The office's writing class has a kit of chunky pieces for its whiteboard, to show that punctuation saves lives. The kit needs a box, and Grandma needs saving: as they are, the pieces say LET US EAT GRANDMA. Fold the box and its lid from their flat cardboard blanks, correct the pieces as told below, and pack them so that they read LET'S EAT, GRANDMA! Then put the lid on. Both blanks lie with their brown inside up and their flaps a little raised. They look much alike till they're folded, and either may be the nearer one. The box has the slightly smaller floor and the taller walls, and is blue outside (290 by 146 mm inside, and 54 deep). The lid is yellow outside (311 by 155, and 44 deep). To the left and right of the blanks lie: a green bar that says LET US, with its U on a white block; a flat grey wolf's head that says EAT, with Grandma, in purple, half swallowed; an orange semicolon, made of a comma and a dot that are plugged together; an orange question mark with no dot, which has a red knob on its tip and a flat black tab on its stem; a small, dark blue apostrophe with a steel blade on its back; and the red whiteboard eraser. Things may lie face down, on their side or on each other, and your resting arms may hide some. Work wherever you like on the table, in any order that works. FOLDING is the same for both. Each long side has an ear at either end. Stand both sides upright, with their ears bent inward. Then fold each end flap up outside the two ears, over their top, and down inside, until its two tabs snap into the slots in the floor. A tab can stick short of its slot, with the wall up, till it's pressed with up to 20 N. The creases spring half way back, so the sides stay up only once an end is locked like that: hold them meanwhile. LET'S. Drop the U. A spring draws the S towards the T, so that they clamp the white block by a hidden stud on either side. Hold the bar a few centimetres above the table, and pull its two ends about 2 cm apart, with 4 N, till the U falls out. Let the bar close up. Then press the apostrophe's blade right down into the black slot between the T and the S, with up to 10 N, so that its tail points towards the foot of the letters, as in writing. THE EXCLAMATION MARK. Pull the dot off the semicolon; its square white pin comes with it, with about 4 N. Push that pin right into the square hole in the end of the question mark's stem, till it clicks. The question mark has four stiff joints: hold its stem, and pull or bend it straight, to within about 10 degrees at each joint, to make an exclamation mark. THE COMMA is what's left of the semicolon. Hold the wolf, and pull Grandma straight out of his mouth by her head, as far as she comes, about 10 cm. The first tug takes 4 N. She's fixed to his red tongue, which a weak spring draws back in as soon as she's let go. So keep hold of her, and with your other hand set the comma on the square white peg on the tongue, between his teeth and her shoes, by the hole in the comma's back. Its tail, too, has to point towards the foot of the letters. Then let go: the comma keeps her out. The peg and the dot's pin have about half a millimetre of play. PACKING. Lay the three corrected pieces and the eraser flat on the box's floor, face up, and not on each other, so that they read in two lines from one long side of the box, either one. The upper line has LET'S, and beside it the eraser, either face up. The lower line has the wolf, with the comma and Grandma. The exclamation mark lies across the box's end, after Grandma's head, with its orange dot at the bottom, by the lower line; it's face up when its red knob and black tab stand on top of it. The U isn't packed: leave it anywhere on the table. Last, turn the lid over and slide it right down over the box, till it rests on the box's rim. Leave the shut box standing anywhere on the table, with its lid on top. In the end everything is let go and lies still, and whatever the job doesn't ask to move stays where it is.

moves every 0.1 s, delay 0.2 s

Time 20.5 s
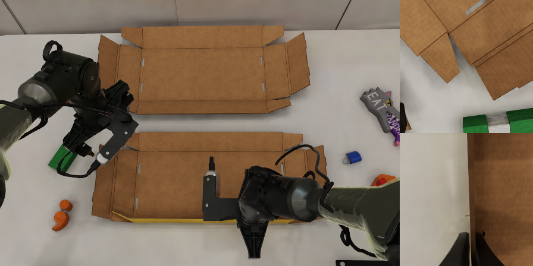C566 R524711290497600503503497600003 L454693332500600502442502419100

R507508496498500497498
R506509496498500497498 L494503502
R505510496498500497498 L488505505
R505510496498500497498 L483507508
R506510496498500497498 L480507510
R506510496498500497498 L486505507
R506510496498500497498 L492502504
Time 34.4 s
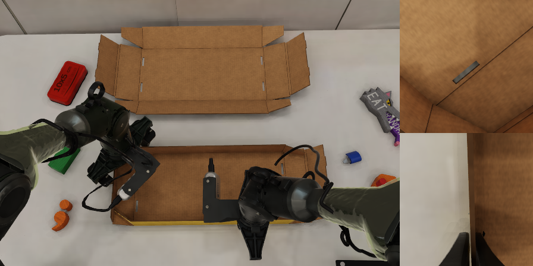C566 R524711289499600502500498600003 L461711321495600500438497421096

R503510499499503499498 L527492503500477496500
R503510499499503499498 L529492503501473495500
R503510499499504499498 L530495502502471495500
R503510499499504499498 L529498502503477494500
R503510499499504499498 L528500503504483493500
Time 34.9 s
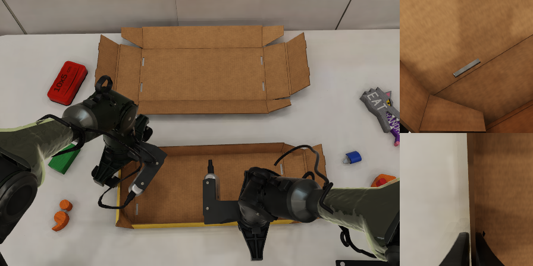C566 R525711289499600502499498600003 L462708320490599494456491411094

R503510500499504499498 L527502504504488492500
R503510499499504499498 L525502505504492492500
R503510499499504499498 L523502506504494493500
R503510500499504499498 L521501508504495493500
R503510499499504499498 L519501510505496494500
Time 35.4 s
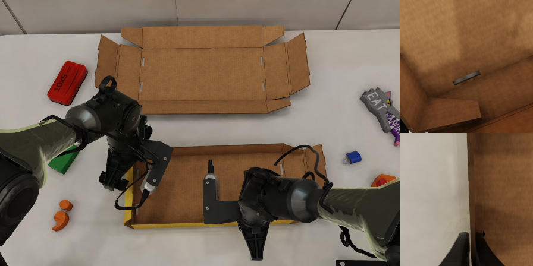C566 R525711289499600502499498600003 L464708318492599493467490406094

R503510499499504499498 L518501510505497494500
R503510500499504499498 L518501510505497494500
R503510499499504499498 L518501510505497494500
R503510499499504499498 L518501510505497494500
R503510500499504499498 L518501510505497494500
R503510499499504499498 L517501510505497494500
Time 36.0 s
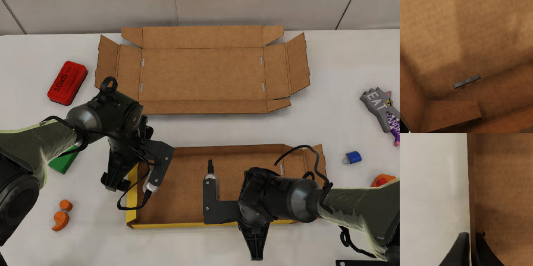C566 R525711289499600502499498600003 L465708318492599493468491406094

R503510499499504499498 L514501509504498495500
R503510499499504499498 L512500510504498496500
R503510500499504499498 L511500509504498496500
R503510499499504499498 L511500509504498496500
R503510499499504499498 L511500509504499496500
